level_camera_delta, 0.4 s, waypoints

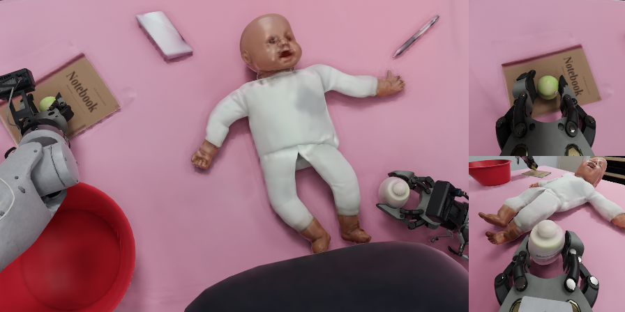R 299 994 171, -90 19 40, 40 0 91, 62. L -380 987 351, -26 64 72, 94 -1 35, 41. Camera 1038, 0 97 24, 100 0 0

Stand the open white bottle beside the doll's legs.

R500511500500500500459 L501511501499499501459
